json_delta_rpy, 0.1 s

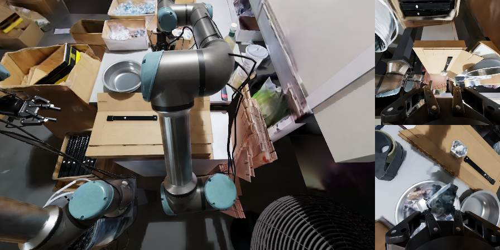R 720 3 134, -11 18 -98, -49 85 21, 54. L 352 469 160, -3 -89 -45, 100 -4 0, 50. Camera -8 -88 754, 43 -5 -90, -5 -100 3

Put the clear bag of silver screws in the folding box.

{"right": {"position": {"x": -2.1, "y": -0.1, "z": 5.5}, "grip": 0.16}}
